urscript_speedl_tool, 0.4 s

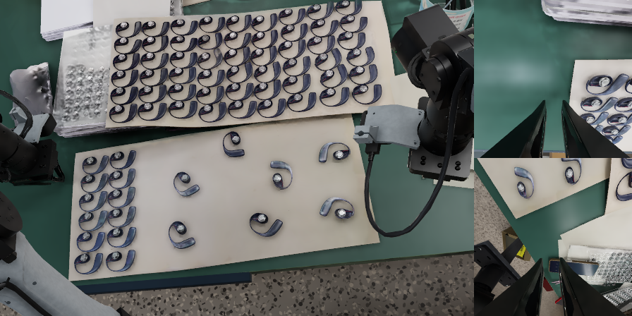R 154 602 237, 1 100 -1, 26 0 96, 26. L -501 702 302, 0 100 -1, 100 0 8, 25. Camera 732, -18 90 40, 98 20 0

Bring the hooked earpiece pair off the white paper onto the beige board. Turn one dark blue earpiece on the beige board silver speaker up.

speedl(in_tool([0.000, 0.000, 0.000, 0.00, 0.00, 0.00]), a=5) # right
rq_move(189) # right
speedl(in_tool([0.001, 0.001, 0.023, 0.00, 0.00, 0.00]), a=5) # left
rq_move(193) # left
